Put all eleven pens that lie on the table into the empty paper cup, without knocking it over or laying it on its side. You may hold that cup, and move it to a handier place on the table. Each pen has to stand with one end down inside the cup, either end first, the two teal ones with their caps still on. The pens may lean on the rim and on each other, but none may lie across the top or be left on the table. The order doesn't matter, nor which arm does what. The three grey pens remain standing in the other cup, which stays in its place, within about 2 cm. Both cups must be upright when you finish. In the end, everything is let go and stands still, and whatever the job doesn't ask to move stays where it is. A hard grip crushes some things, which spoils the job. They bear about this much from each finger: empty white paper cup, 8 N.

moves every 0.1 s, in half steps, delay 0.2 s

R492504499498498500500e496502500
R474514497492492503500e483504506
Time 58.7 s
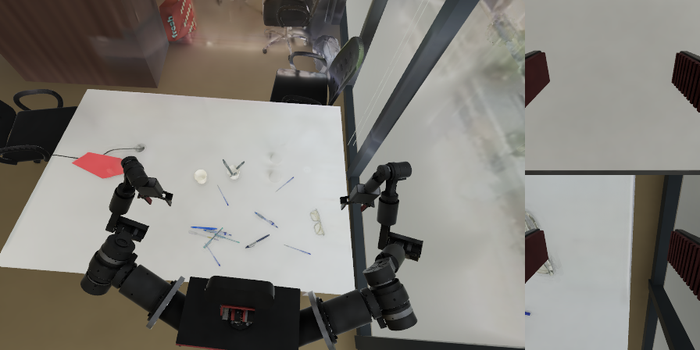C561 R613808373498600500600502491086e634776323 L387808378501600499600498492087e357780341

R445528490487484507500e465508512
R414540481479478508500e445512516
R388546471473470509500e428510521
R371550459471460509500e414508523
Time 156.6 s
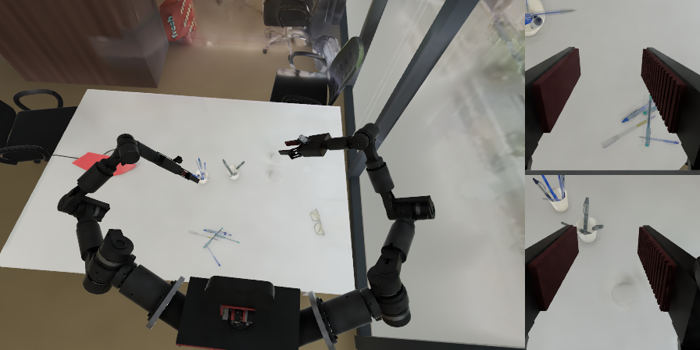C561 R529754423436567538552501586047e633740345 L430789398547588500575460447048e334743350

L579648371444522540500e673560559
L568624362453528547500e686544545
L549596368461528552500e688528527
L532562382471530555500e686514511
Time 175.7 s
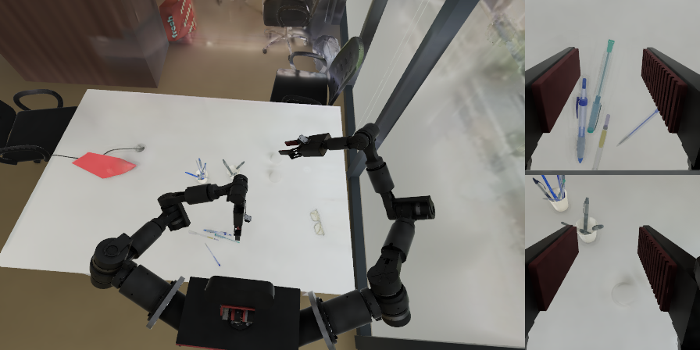C561 R529754423436567538552501586047e633740345 L479826344489596473493472404048e414762359

L484532486524522534500e584466471
L484524498525520530500e575470468
L485516508525514526500e563472469
L487510513522512522500e553476470
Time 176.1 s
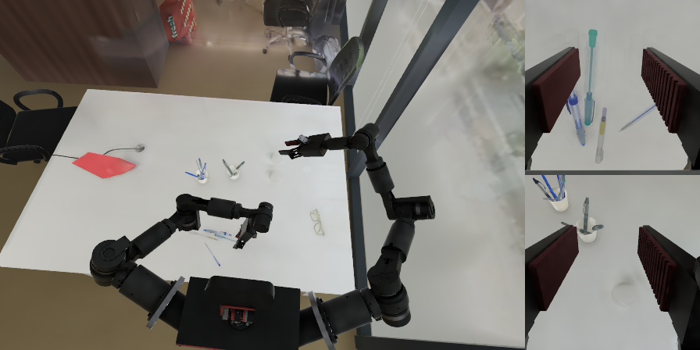C561 R529754423436567538552501586047e633740345 L476834339461592491482483403048e432755354

L490504517520510516500e544480473
L494500517517508512500e534484478
L495498515513506509500e526488481
L499498508509504505500e515492488
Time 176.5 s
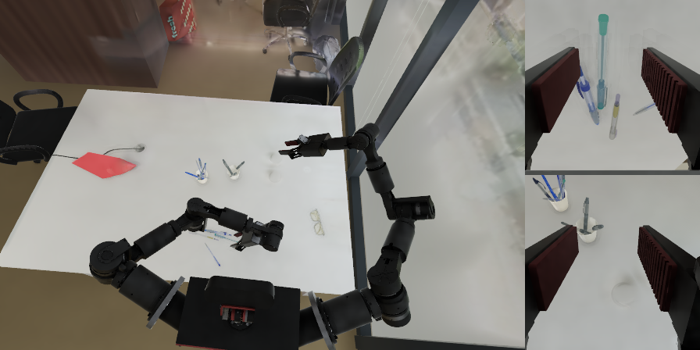C561 R529754423436567538552501586047e633740345 L474836342448585509476496403048e443750348

Le508498495
hold
hold
hold
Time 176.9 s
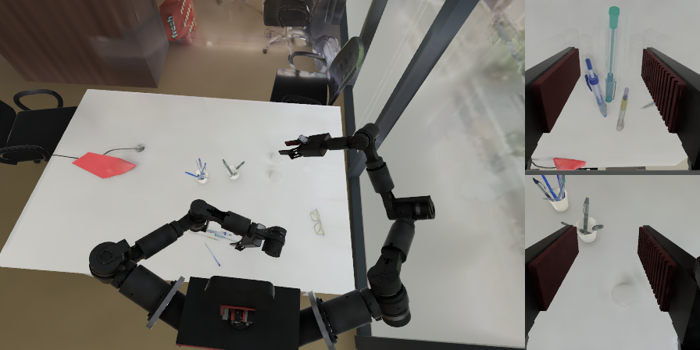C561 R529754423436567538552501586047e633740345 L473836344445582515474500404048e446749346

hold
L502502500500500500478
L502504498500500500478
L502504498500500500486
L502504498
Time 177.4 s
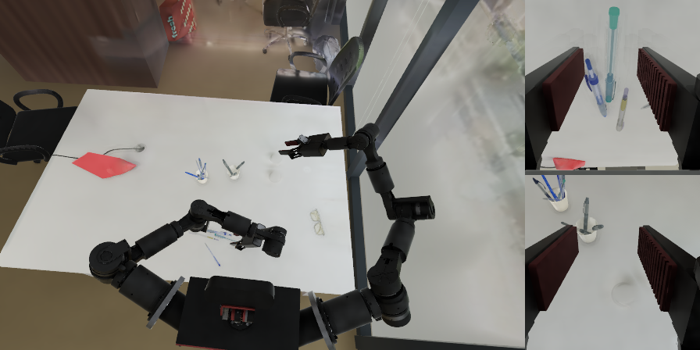C561 R529754423436567538552501586047e633740345 L473836343445582515474500403033e446749346

L504504498e506482503
L504504498e508478503
hold
L502502502
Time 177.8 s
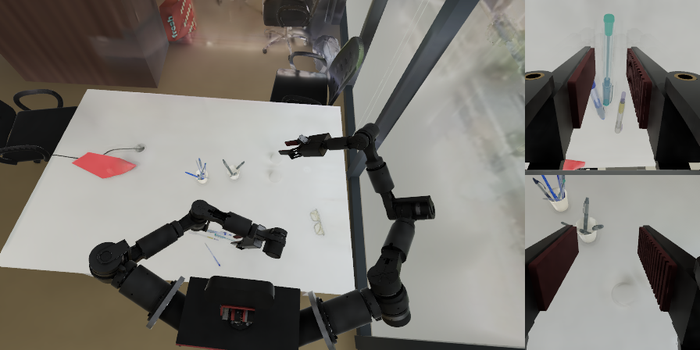C561 R529754423436567538552501586047e633740345 L474837342445582515474499404025e447748345

L500504500
L500504500
L500506500e504486504
L500506500e504484504
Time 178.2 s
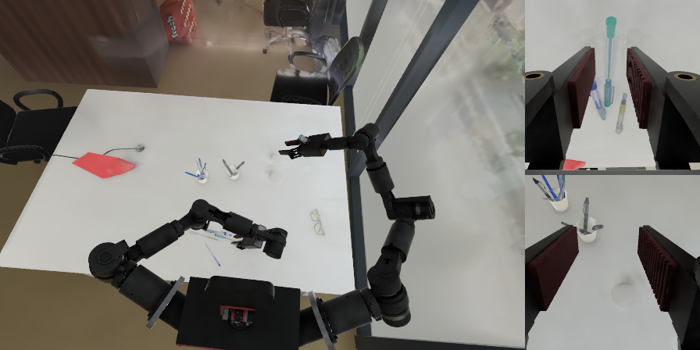C561 R529754423436567538552501586047e633740345 L474837343445582515474500404025e448746345

L500504504
L500504502
L500504500
L500506500
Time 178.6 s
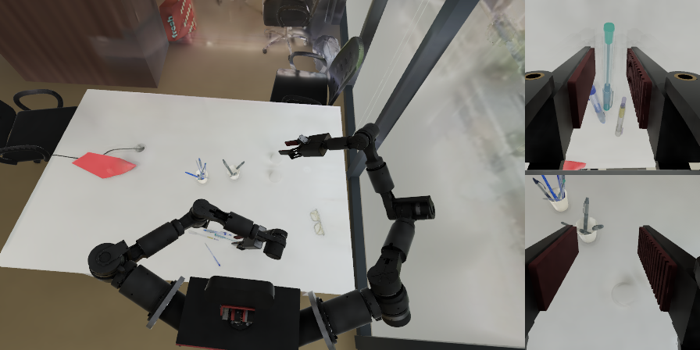C561 R529754423436567538552501586047e633740345 L474839342445582515473500404025e448745345

L500504500
L500504500e504486502
L502504500e506484501
L500504502
